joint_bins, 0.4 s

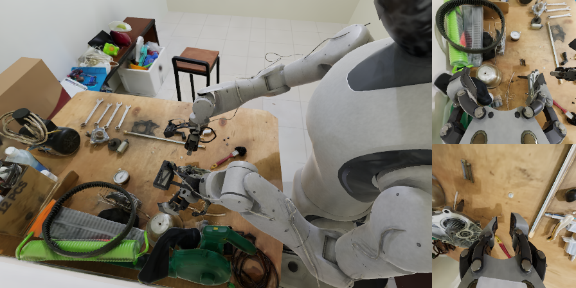R joints -43 -62 41 -80 -25 29 64, 494 -110 54, 26 33 -91, 9 -94 -32, 25. L joints 81 -89 -72 -123 95 12 -67, 479 137 228, 83 -8 -56, -9 -100 1, 120. Camera 304 355 812, 9 -57 -82, -99 -15 0

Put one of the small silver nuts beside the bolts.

109 158 129 84 118 141 136 53 128 128 128 128 128 128 128 255
